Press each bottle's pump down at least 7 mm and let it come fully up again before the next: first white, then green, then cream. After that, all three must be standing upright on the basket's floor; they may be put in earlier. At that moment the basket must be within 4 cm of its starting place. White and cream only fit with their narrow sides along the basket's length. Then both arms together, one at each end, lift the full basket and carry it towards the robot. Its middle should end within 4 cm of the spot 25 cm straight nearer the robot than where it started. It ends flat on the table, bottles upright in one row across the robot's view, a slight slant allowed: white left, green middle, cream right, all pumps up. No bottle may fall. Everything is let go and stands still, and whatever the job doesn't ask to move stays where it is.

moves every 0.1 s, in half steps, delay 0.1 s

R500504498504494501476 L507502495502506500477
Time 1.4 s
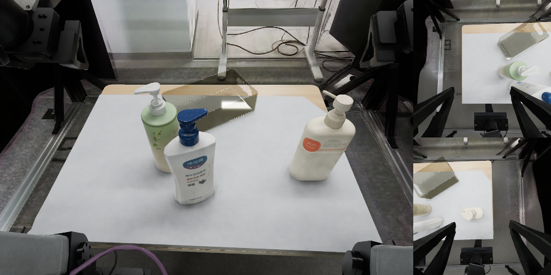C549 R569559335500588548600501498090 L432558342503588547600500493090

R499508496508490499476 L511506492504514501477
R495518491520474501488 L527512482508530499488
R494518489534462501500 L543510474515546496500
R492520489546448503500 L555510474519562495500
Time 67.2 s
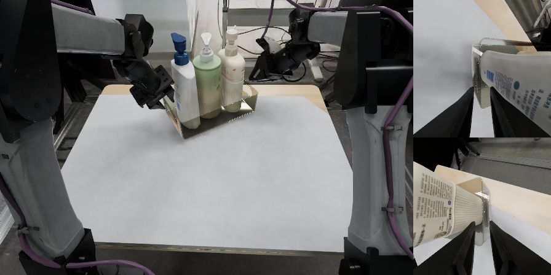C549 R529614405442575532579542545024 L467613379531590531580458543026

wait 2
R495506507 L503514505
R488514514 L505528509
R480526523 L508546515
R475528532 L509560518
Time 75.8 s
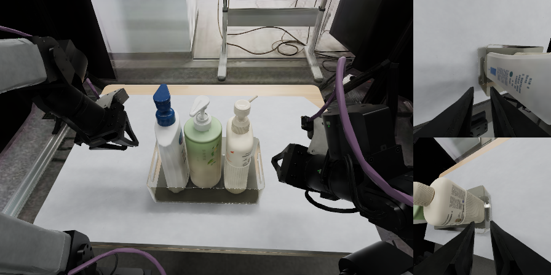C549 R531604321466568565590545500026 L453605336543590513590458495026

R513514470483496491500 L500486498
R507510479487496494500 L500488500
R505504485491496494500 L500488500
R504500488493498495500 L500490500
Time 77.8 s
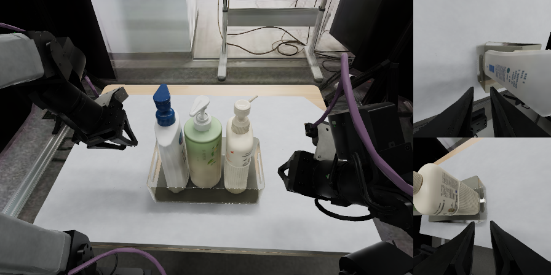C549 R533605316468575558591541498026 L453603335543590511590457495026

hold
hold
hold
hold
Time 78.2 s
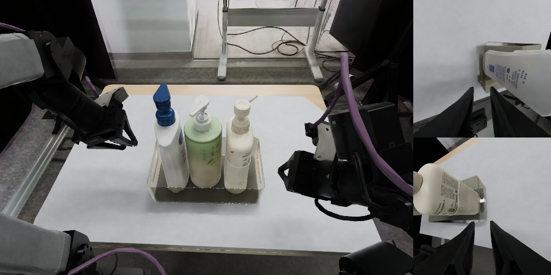C549 R533605316468575558591541498026 L453603335543590511590457495026

done
